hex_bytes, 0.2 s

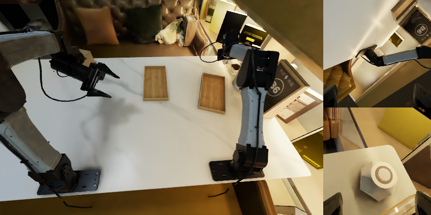R 442 489 767, 46 56 68, 88 -36 -30, 73. L -182 370 357, 87 46 -14, 44 -66 61, 79. Camera 559, 2 82 58, 100 -2 0

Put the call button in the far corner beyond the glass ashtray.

82F7DE6E07F081881C3D4800800800800800800320
